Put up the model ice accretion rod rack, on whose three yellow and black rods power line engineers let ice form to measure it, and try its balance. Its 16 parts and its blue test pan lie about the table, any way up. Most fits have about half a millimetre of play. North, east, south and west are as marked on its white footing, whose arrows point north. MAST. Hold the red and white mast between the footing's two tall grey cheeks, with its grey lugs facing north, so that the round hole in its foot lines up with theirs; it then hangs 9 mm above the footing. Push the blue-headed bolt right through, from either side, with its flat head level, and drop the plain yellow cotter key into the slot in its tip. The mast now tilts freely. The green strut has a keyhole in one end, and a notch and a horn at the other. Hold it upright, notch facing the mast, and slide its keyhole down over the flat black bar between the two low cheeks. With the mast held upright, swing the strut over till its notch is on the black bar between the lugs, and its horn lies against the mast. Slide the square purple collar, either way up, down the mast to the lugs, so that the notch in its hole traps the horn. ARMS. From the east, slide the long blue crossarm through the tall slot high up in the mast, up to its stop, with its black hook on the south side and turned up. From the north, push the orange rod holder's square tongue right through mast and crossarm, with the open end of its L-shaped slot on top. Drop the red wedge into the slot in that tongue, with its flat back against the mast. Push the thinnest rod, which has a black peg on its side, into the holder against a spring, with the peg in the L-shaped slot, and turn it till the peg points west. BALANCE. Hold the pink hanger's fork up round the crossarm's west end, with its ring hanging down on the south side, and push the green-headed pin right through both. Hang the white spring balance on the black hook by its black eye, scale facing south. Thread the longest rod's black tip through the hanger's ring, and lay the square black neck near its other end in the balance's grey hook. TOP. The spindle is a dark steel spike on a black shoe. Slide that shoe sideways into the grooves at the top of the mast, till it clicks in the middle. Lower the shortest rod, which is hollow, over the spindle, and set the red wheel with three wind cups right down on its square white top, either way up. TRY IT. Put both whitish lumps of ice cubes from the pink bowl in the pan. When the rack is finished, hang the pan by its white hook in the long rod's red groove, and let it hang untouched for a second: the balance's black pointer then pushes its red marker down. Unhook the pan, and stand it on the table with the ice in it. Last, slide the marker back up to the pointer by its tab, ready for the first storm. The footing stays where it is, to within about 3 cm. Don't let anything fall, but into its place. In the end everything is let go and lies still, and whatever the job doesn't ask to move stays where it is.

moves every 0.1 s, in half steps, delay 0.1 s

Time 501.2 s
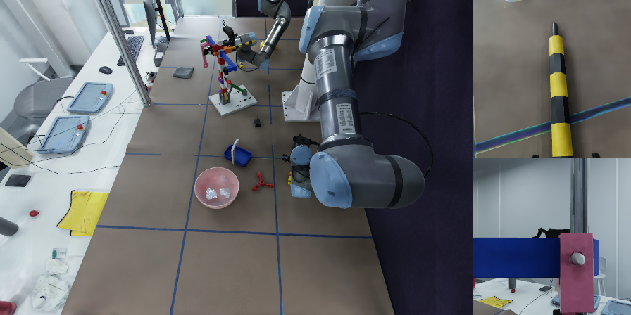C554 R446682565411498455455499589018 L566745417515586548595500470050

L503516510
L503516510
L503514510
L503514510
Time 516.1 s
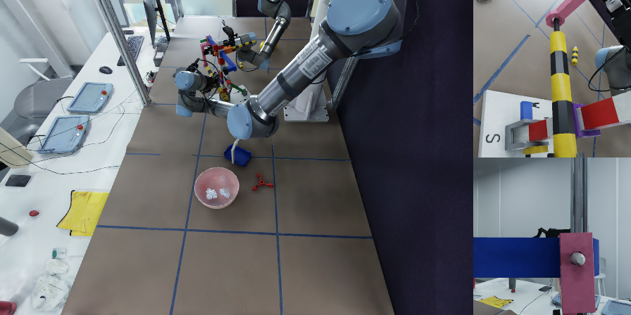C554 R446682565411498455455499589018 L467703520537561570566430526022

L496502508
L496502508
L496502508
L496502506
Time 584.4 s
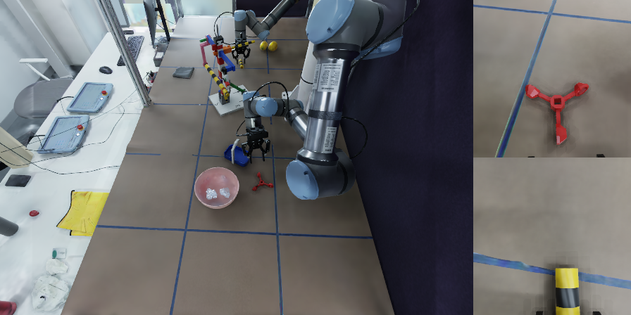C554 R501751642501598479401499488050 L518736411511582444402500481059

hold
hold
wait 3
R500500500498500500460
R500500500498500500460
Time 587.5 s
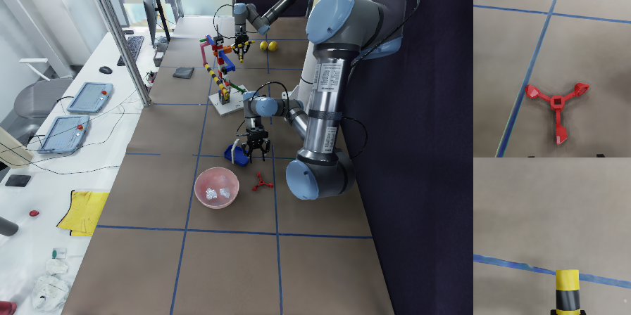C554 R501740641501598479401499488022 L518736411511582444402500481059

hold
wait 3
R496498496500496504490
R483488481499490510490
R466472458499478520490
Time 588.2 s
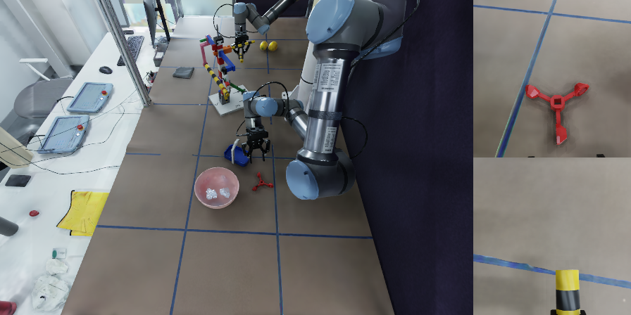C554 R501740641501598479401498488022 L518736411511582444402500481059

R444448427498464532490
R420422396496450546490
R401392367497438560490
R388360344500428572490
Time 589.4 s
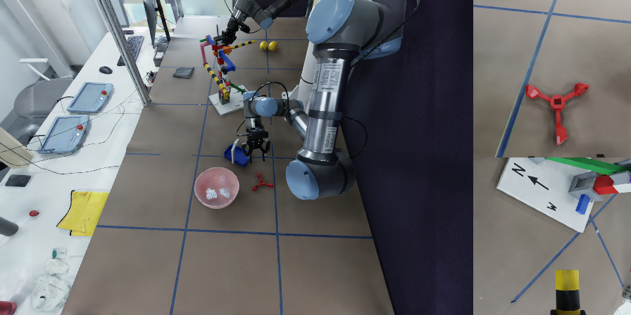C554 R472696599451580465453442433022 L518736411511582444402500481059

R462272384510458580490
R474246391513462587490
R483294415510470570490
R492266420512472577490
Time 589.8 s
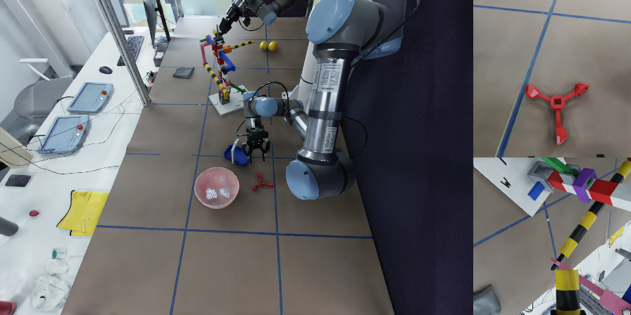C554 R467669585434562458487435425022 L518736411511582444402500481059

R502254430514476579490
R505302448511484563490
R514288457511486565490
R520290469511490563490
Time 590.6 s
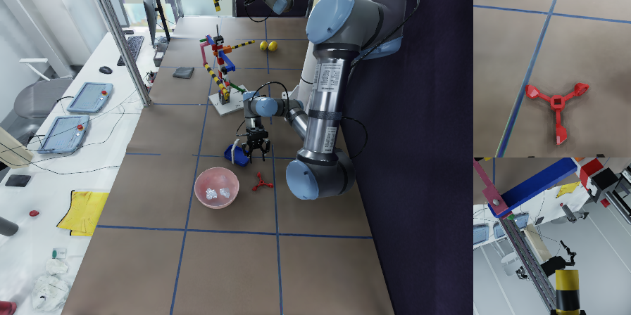C554 R468618574416524452531450420022 L518736411511582444402500481059

R518416501503500526490
R512452501501500514490
R506474500500500508490
R504486498
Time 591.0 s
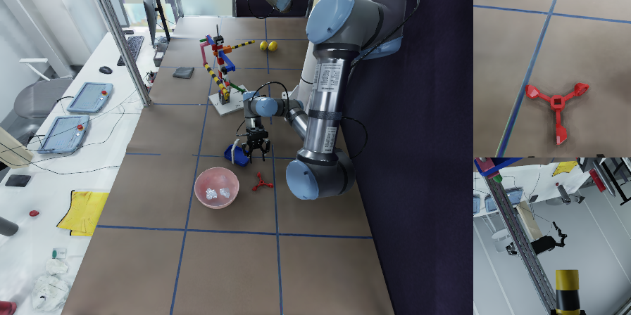C554 R470606574413514452537456419022 L518736411511582444402500481059

R502494498
R502496498
hold
hold
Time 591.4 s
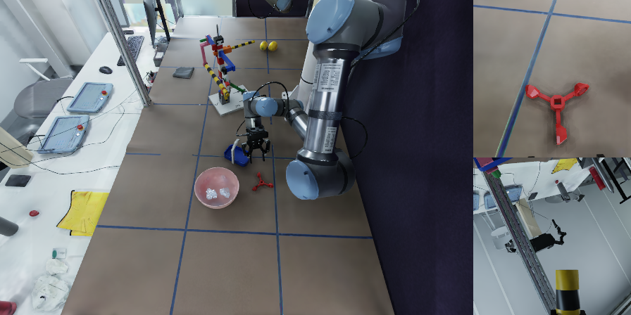C554 R471604574413513452538456419022 L518736411511582444402500481059

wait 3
R495508484506500500490
R489526443520500505490
R482548387539498510490
R481568329559496517490
R489574288571492520490
R503568282573492520490
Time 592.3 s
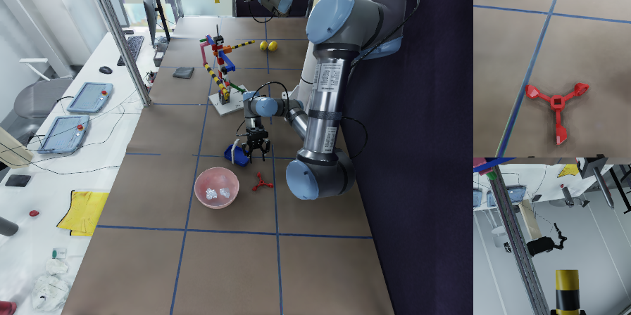C554 R469609563413515453540469414022 L518736411511582444402500481059

R510552313563492517490
R511534367545494512490
R510520419528496507490
R506512458516498503490
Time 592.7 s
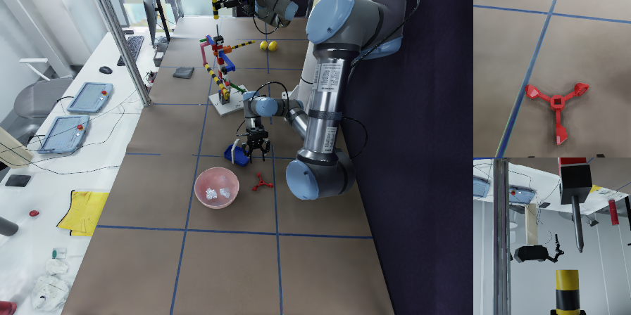C554 R470615540413521455545495411022 L518736411511582444402500481059

R501508480508498502490
R499506490
R498506496
R498504498
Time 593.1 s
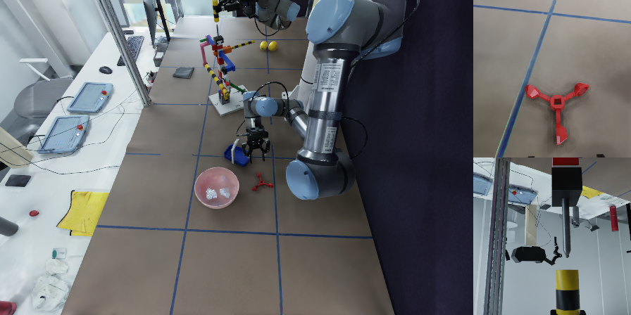C554 R470616536413522456545500411022 L518736411511582444402500481059

hold
hold
hold
hold
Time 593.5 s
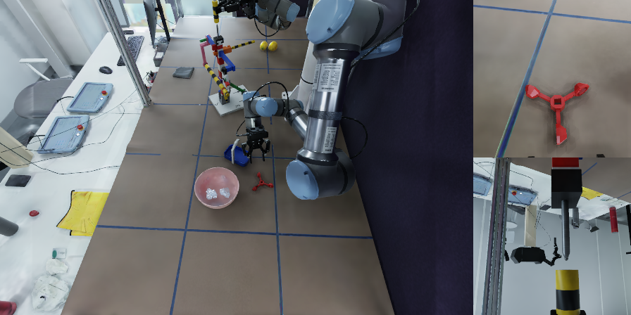C554 R470617536413522455546500411022 L518736411511582444402500481059

hold
R500500502
R500502502
R500506502500502500490
R500506502
R500506500
R502508498
R502510498
R502510498
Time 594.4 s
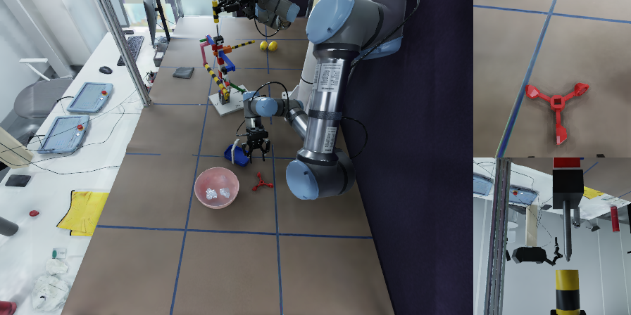C554 R470617536413522456545500411022 L518736411511582444402500481059

R502512498
R502512498500502500490
R502510498
R502510498
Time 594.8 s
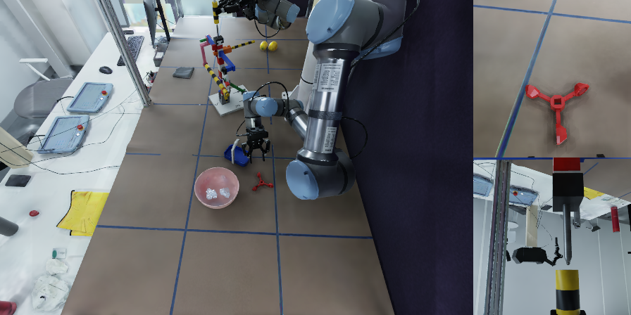C554 R470618536413522456545500411022 L518736411511582444402500481059

R502510498
R502512498
R502512498
R502512498
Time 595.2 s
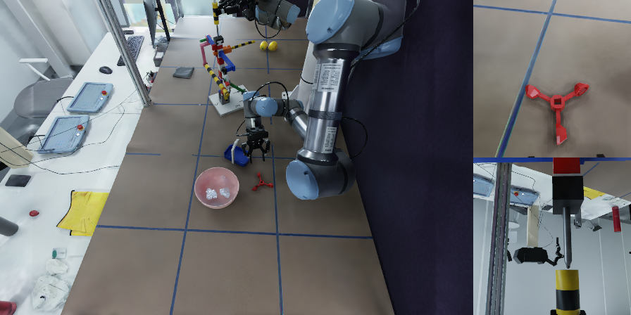C554 R470619536413522457544500410022 L518736411511582444402500481059

R502512498
R502510498
R502510498
R502510498
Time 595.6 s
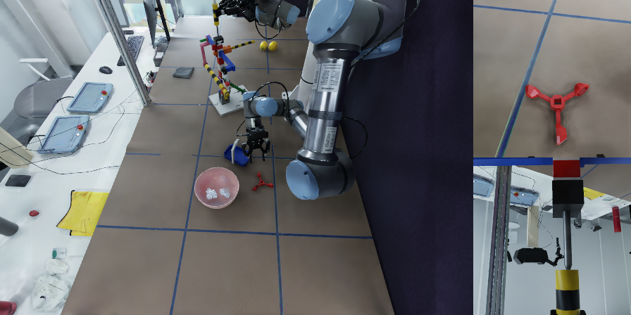C554 R470620536412522457544500410022 L518736411511582444402500481059

R502510498
R502512498
R502512498
R502512498
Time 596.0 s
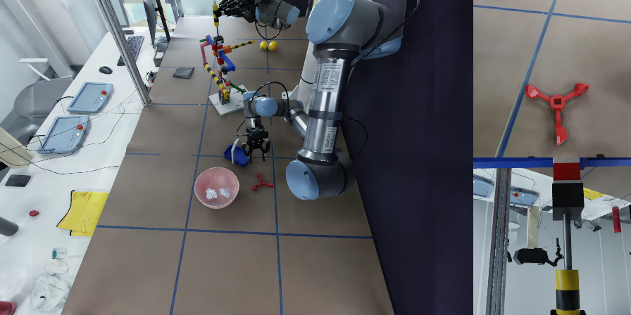C554 R470621536412522457544499410022 L518736411511582444402500481059

R502510498
R502510498
R502510498
R502510498
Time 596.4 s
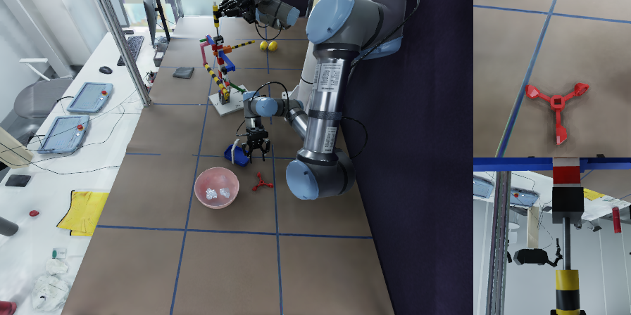C554 R470621536412522457544499410022 L518736411511582444402500481059

R502510498
R502508498
R502506498
R502504498
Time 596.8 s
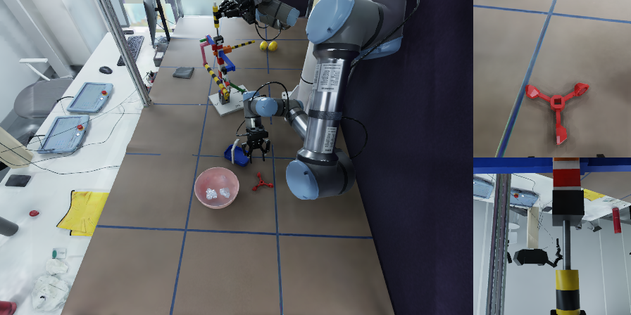C554 R470622536412522457544499410022 L518736411511582444402500481059

R502504498
R502504498
hold
hold
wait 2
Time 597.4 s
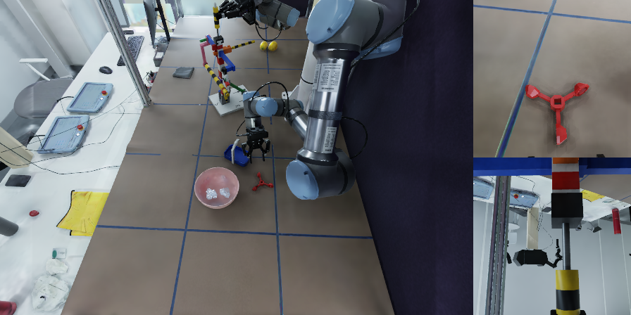C554 R470623536413522457544500410022 L518736411511582444402500481059

hold
R500506500
R500512500
R500520500
R500524500
R500526500
R500524500
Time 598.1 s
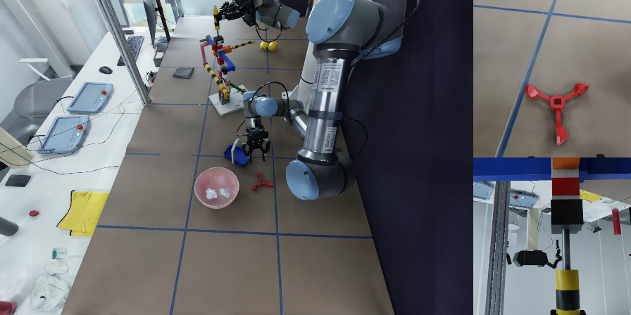C554 R470625536413522457544500410022 L518736411511582444402500481059

R500522500
R500520500
R500520500
R500518500
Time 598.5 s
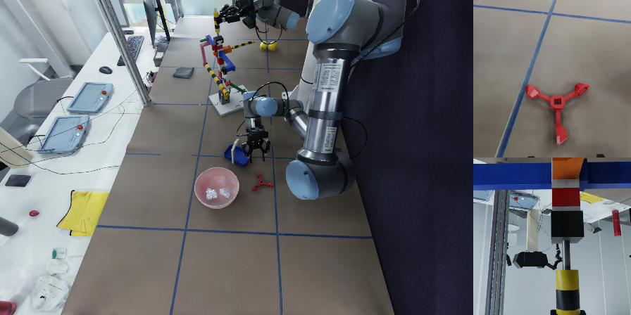C554 R470628536413522457544500410022 L518736411511582444402500481059

R500516500
R500514500
R500514500
R500512500
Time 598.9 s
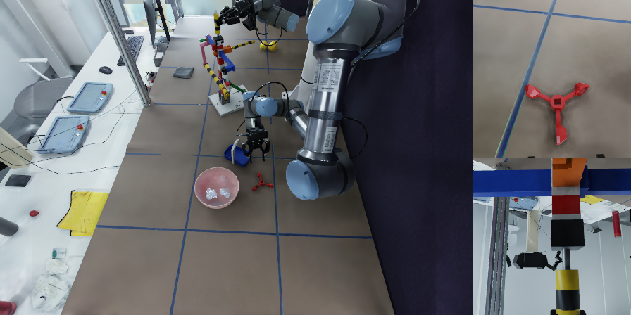C554 R470630536413522457544500410022 L518736411511582444402500481059

R500510500
R500510500
R500508500
R500508500
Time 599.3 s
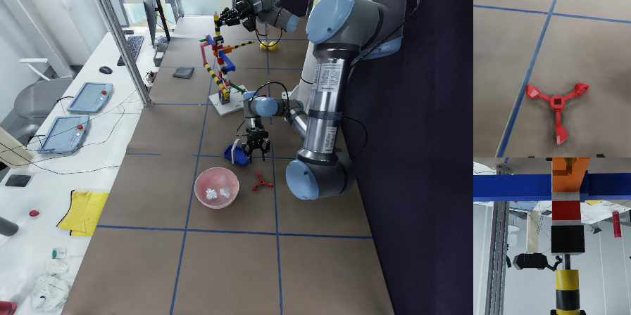C554 R470631536413522457544500410022 L518736411511582444402500481059

R500508500
R500508500
R500508500
R500508500
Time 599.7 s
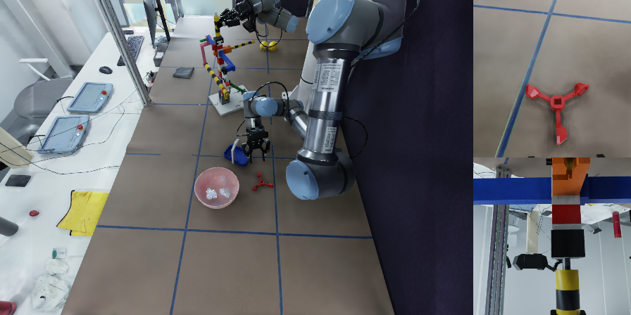C554 R470632536413522457544500410022 L518736411511582444402500481059

R500508500
R500508500
R500508502
R500506502
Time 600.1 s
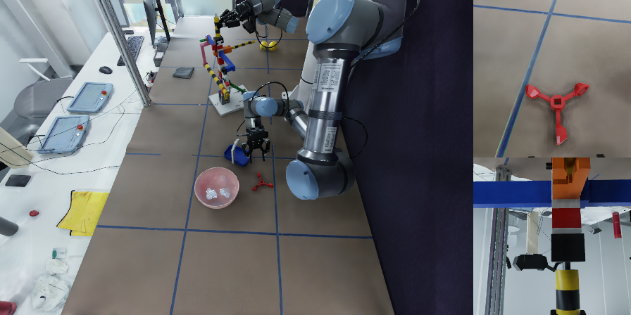C554 R470633536413522457544500410022 L518736411511582444402500481059

R500504500
hold
hold
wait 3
R500500500500500500522
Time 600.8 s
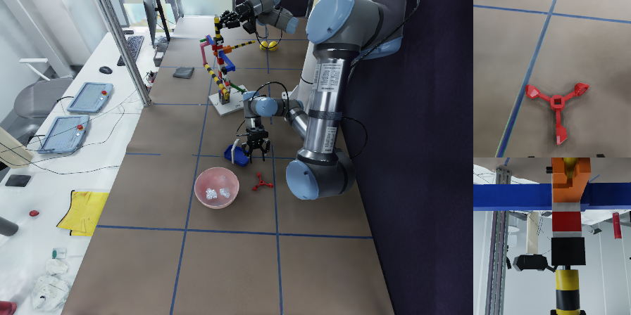C554 R470634536413522457544500410022 L518736411511582444402500481059

R500500500500500500522
R500500500500500500522
R500500500500500500522
R500500500500500500515
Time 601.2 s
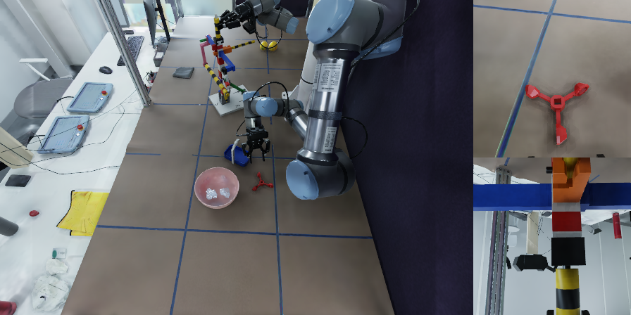C554 R470634536413522457544500410036 L518736411511582444402500481059

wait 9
R510496505
R521494511
R529492515
R533490520
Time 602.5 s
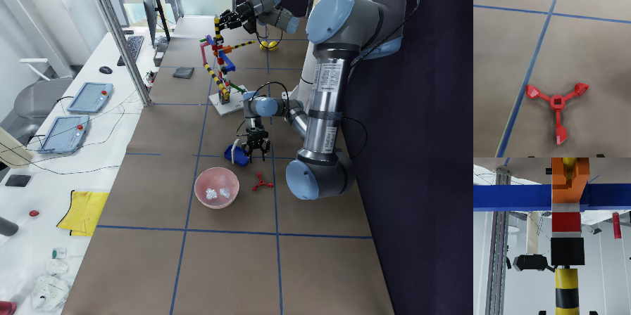C554 R471634536413522457544500410044 L518736411511582444402500481059

R537490524500498500500
R538490528
R540490530500496500500
R540490532
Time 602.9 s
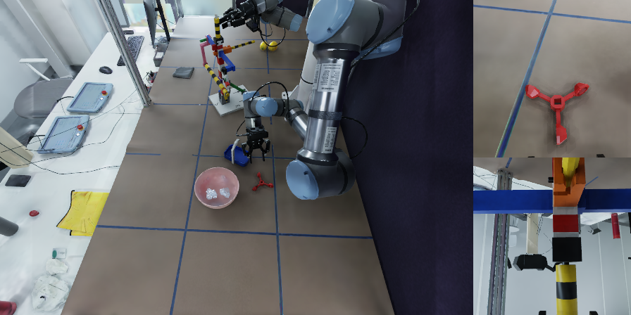C554 R475633539413522456545500411044 L518736411511582444402500481059

R540490532500494500500
R531492524
R524494529500492502500
R518496533500490500500
